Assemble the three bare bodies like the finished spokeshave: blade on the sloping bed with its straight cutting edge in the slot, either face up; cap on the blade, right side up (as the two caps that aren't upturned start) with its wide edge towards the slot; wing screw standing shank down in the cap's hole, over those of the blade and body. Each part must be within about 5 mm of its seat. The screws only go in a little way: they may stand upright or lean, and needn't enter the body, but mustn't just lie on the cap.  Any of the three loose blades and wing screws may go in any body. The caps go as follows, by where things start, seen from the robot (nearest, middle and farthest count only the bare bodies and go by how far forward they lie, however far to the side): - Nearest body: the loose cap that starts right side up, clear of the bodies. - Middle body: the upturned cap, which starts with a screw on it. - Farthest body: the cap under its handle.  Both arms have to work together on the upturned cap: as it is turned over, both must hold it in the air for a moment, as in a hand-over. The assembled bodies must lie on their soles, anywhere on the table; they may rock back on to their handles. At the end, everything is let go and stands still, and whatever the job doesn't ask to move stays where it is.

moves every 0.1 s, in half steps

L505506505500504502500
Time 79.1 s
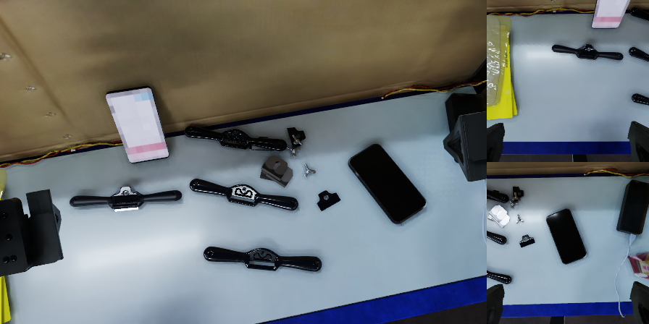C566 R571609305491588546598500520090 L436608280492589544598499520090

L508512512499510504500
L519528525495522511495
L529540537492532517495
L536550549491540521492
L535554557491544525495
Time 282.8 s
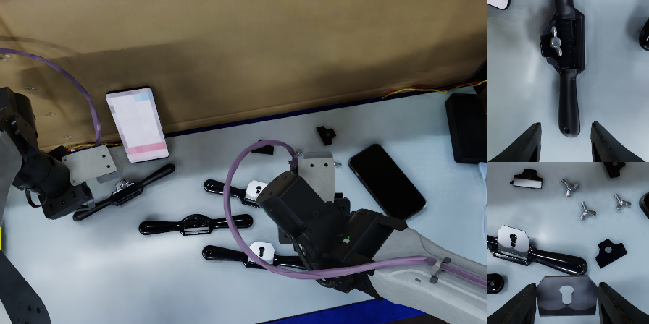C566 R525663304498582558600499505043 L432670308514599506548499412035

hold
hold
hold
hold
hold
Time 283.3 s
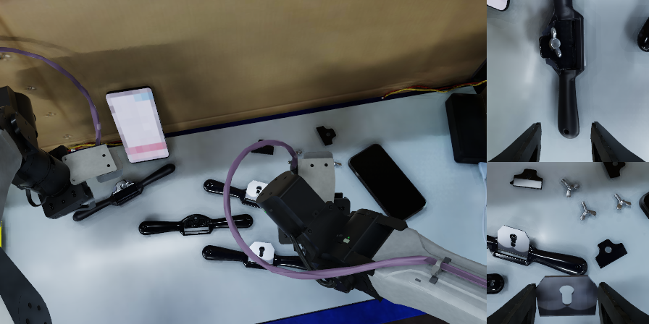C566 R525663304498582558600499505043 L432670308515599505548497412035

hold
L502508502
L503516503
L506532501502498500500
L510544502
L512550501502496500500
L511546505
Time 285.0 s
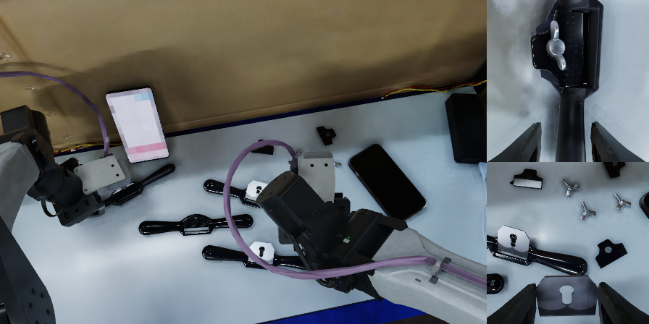C566 R525663304498582558600499505043 L432682309515599507552498414035

L513512499
L511512496
L511512496
L511512496
L511512496
L511510496
L511510496
L511508496
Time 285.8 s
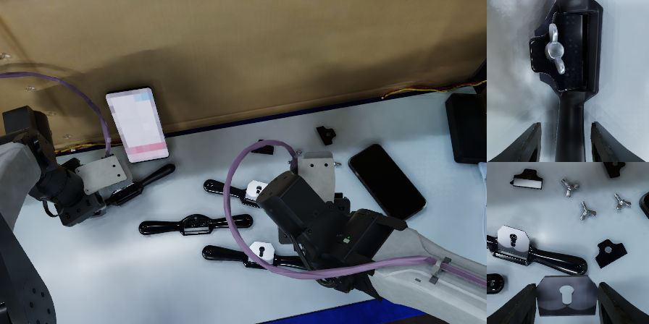C566 R525663304498582558600499505043 L433682309515599507551498414035

L509508496
L509508496
L509506498
L507506497
L507506497
L507504497
L507506497
L507506497
L507506497
L507506497
L507506497
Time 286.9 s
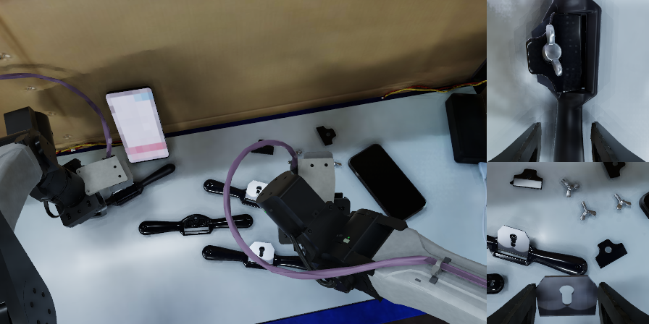C566 R525663304498582558600499505043 L433683308515599507551498414035

L507504497
L504502499
hold
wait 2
L500498500500500500492
L500498500500500500492
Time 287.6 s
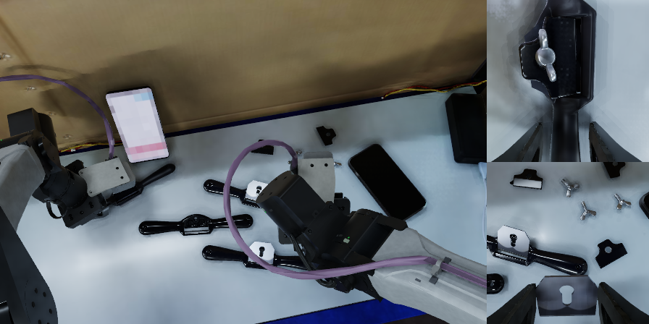C566 R525663304498582558600499505043 L434683308515599507551498414033

L500498500500500500484
L500498500500500500484
L500498500500500500486
L500498500500500500489
L500498500500500500492
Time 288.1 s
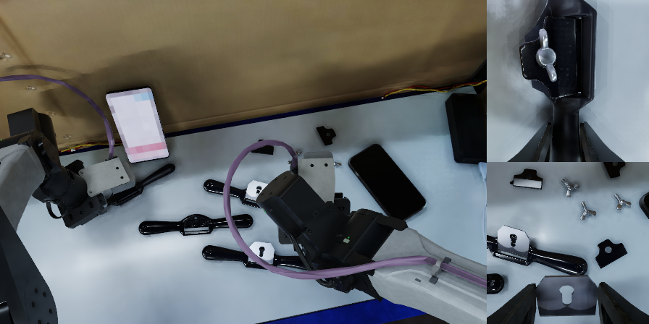C566 R525663304498582558600499505043 L434683308515599507551498414020

L500498500500500500492
L500496500
L500492500
L500488502500506500490
L500484502500512500490
L497484503500520500490
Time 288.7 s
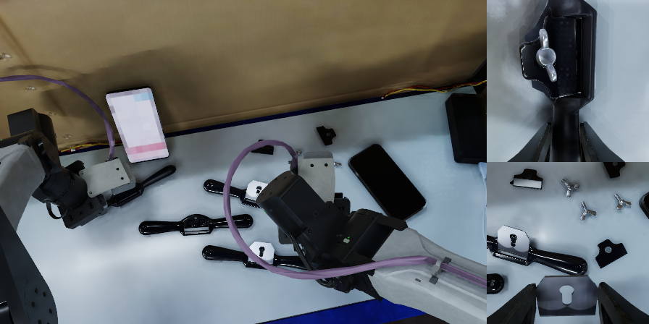C566 R525663304498582558600499505043 L434683307516599505549497413020

L496484507500530500490
L493486513502536500490
L493488513502540500490
L494490509502542500490
L494490507502542500490
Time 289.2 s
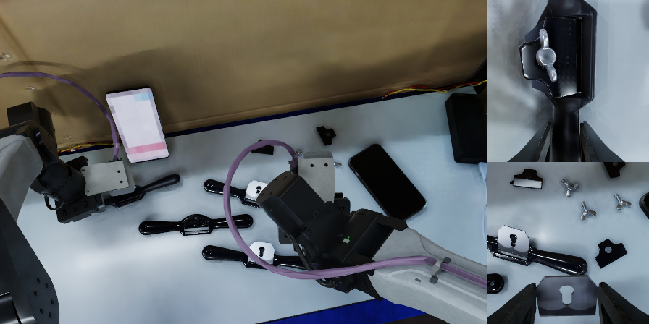C566 R525663304498582558600499505043 L434683308517599503533497406020

L492490507502542500490
L492490507502542500490
L493490505502534500490
L493490503500528500490
L494490501500518502490
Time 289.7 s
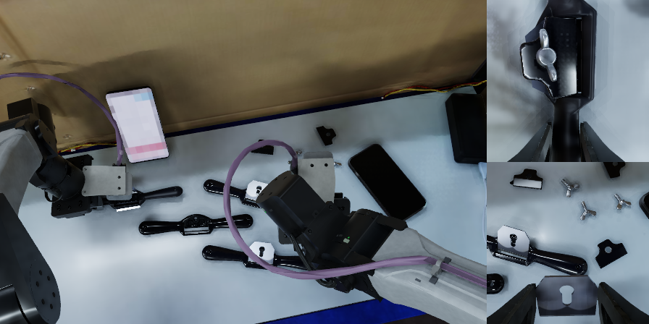C566 R525663304498582558600499505043 L433683309517598500512498401020

L494488501500512502490
L494490501500506502490
L496490501
L494488501
L496490501
L496488501
L496490501
L494490501
L496490501
L496490501
L494490501
L494490501
L496490501
L496490501
L496490501
L496488501
L494488501
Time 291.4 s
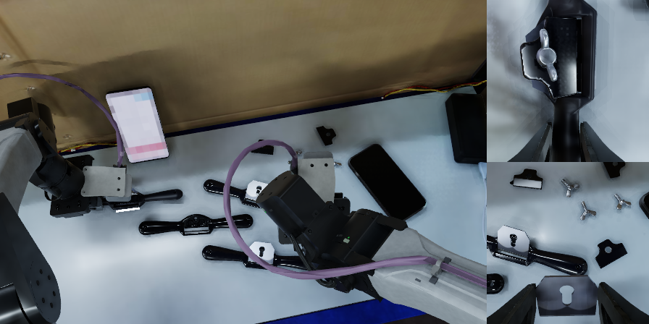C566 R525663304498582558600499505043 L433683309517599499509498400020

L495490503
L495490503
L495490503
L495492503
L495490503
L495492503
L495492503
L495494503
L495494503
L495500503
L493504503
L493508503
L493512505
L493510505
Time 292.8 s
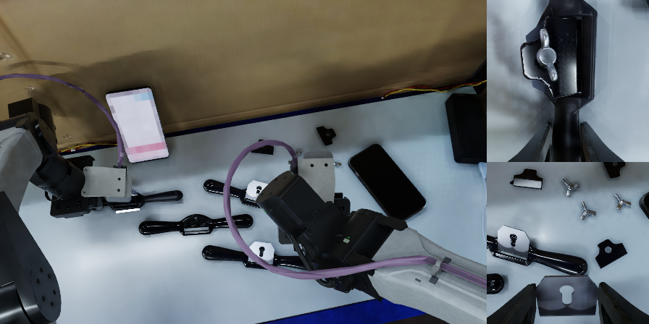C566 R525663304498582558600499505043 L433683309517598499508497400019

L493512505
L493512505
L493510505
L493510505
L493512505
L493510505
L493512505
L493510505
L493510505
L493512505
L493510505
L493510505
L493512505
L493510505
L493510505
L493510505
L493512505
L493510505
L500500500500500500490
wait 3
R488502499 L500500500500500500518
R474504498 L500500500500500500518
R447508497 L498492500500500500513
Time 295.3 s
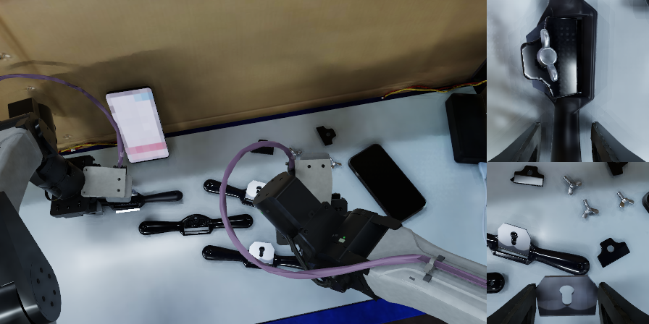C566 R523664303498582557600498505043 L433683309517598499508497400036

R423506498502500502500 L496486499
R427504498 L496482499
R427504498502502502500 L494464501
R429504497 L490446500
R421506495 L488434499
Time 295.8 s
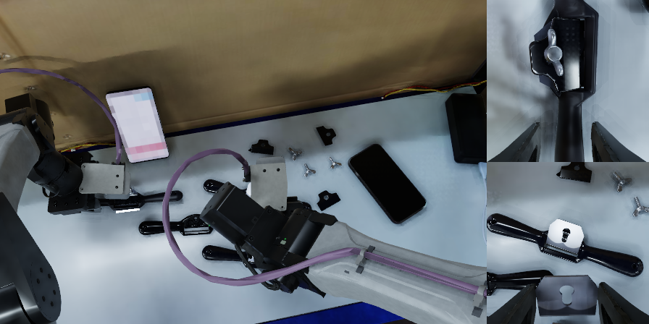C566 R506666303496582557600500509043 L433680309517598499508497400036

R419510495502502498500 L492432492501498496500
R421510495 L493432486504496493500
R424512494 L493430484505494489500
R424512494502504498500 L495430485510490482500
R424512494 L501434486513488476500
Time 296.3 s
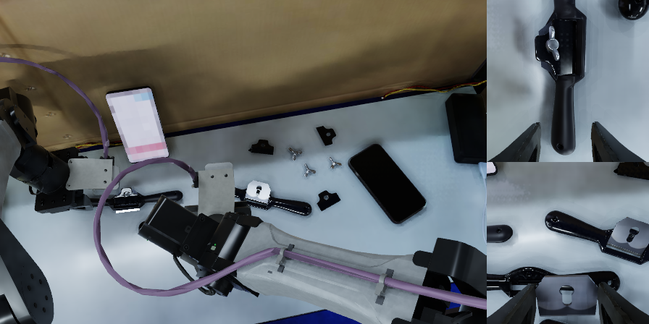C566 R487668301494582557599500510043 L431673308523597500511497401036

R438512493 L505444485513488476500
R454508496501504496500 L512450480515484468500
R470508496 L518456473514482462500
R488506497501502494500 L521458470518478455506
R498504498501502494500 L518454473520476453506
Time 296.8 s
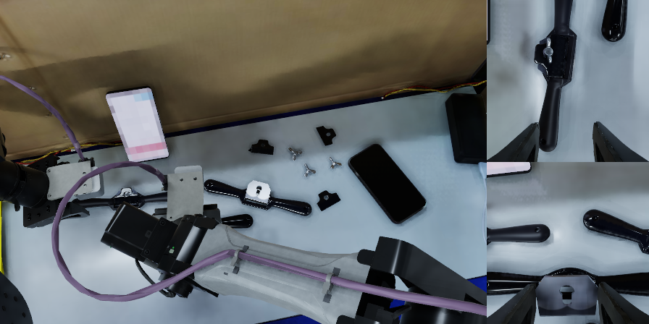C566 R478670301493582557599501511043 L432669303542590509523499403040

R507504497501502494500 L521452478525474452506
R506504499 L519450486527474453500
R504502501 L521450488529474453500
L519450490529474453500
L517450489528474455500
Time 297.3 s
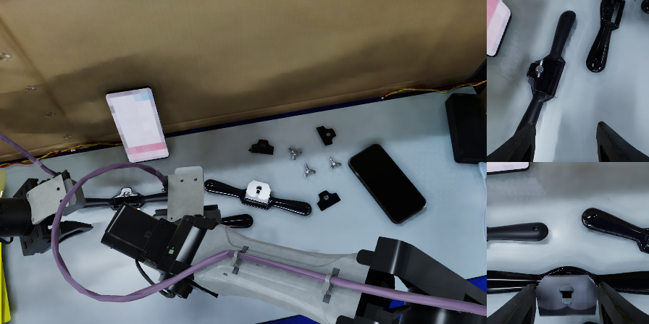C566 R478670301494582557599500511043 L434665298562574526540499408043

L514450491527476459500
L511452496526482467500
L511454498524484473506
L511456498522484474506
L510458492520484474500
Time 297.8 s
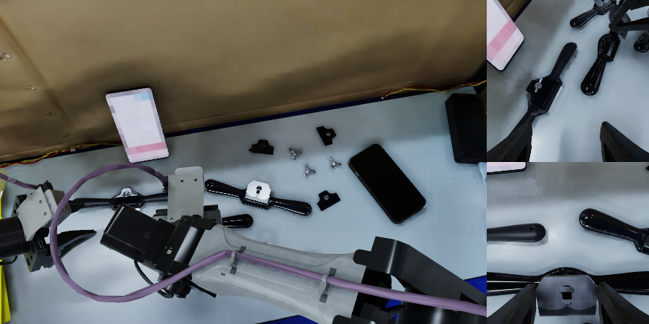C566 R478670301496582557600498510043 L435662295572557540550497414049

L505460495519486480500
L503462497518488483500
L502464498518490485500
L502466500515492489500
L500470500512494492500
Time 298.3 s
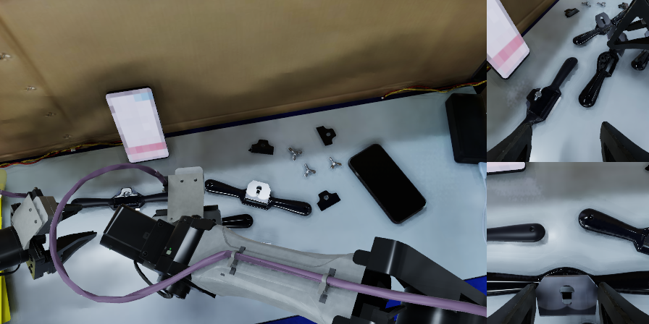C566 R478670301496582558600498510043 L436660294574548547555496417049

L500472500509496496500
L500476498509496498500
L500476498507498497500
L500478498506498499500
L500476498506498499500
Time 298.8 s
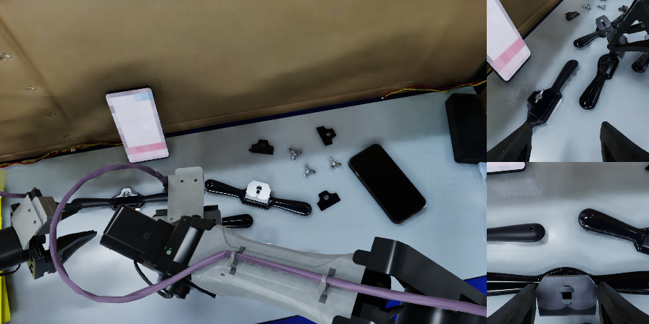C566 R478670301496582558600498510043 L436660294575547547555496417049

L500476498506496499500
L500476498506496499500
L500476498506496499500
L498476500506498499500
L498478500507498497500
L498480500
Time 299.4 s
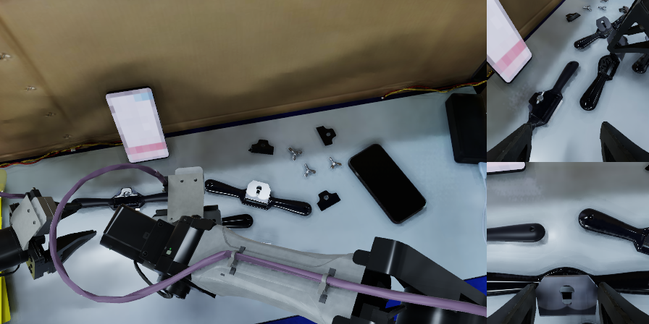C566 R478670301496582558600498510043 L436659294574546548555497417049

L500482498
L500484498
L500484498
L500484498
L500484498
L500484498
L500486498
L500488498
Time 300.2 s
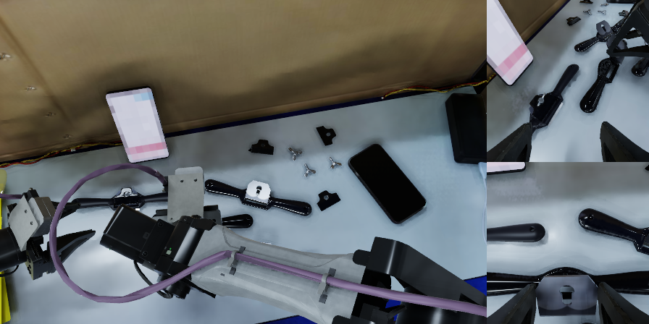C566 R478670301496582558600498510043 L436658294575545549556498417049

L500492500
L500496500
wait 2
R500504500504502499500
R500506502509504498500
R501514504518510492500
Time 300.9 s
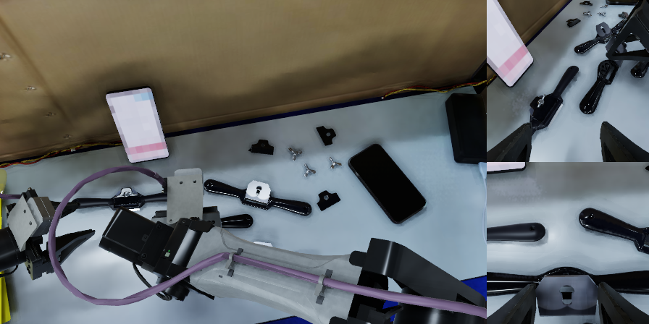C566 R478671301497581559600497509043 L436657294575544549556498417049

R502520509529516488500
R505520513534520485500
R509516516536520485500
R512506519534520487500
R517502518527516489500
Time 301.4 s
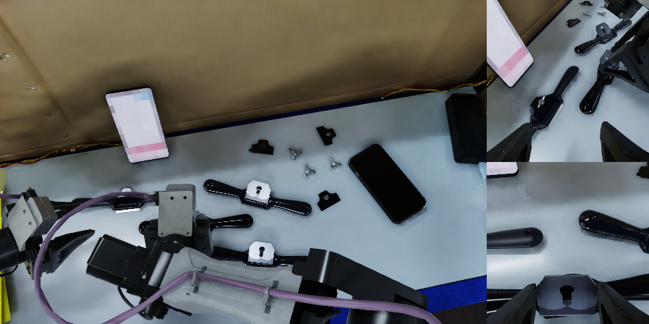C566 R476676302508570571599489500043 L436657294575544549556498417049

R515502516520512492500
R516504512516510493500
R512504509511508494500
R509504506507504495500
R509500504505504495500
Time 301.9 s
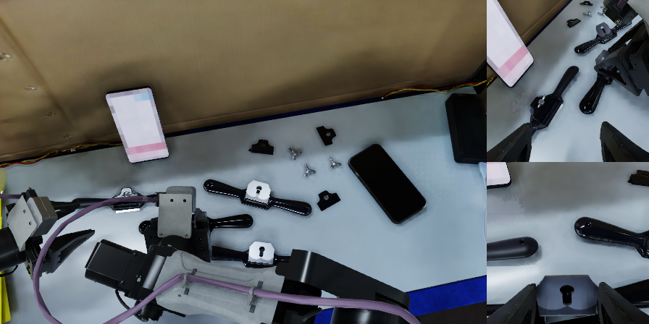C566 R477677303512565575599488495043 L436657294575544549556498417049

R509502504503502495500
R510502502503502495500
R512502503
R512502503
R512502503
R512502501
R512502503
R512502503
R512502503
R512502503
R512502503
R512502501
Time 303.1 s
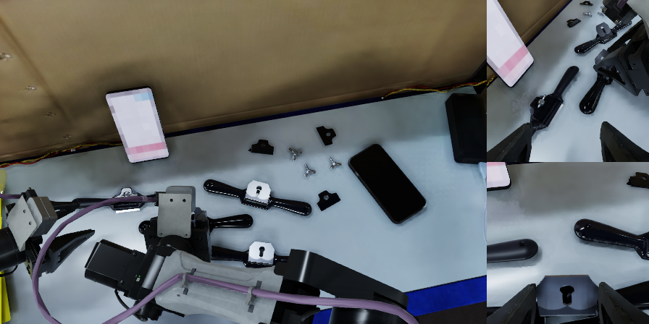C566 R477677303512564576599487495043 L436657294575544550556498417049

R510502500
R508502500
R508502500
R506502499
R506502499
R506502499
R506502499
R506502499
R506502499
R506502499
R506502499
R506502499
R506504499
R506506499
R506508501
R506512501
R500512500
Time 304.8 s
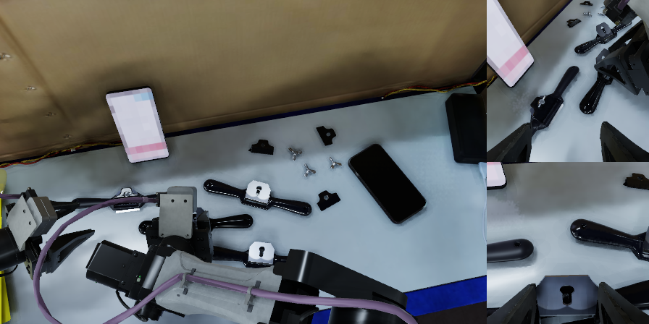C566 R478678303514563576599485494043 L436657294575544550556498417049

R494510499
R492508500
R490502500
R490500500
R492498500
